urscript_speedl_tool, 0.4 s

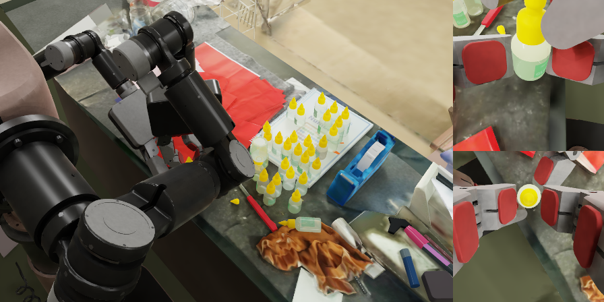R -89 868 713, -2 99 14, 99 0 16, 25. L -72 927 702, 60 59 -53, -66 -1 -75, 0. Camera 986, 0 76 65, 100 0 0

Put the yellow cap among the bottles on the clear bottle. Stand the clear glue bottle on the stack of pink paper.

speedl(in_tool([-0.001, 0.025, -0.146, 0.00, 0.00, 0.00]), a=5) # right
rq_move(195) # right
speedl(in_tool([-0.004, -0.002, -0.001, 0.00, -0.01, 0.00]), a=5) # left
rq_move(255) # left
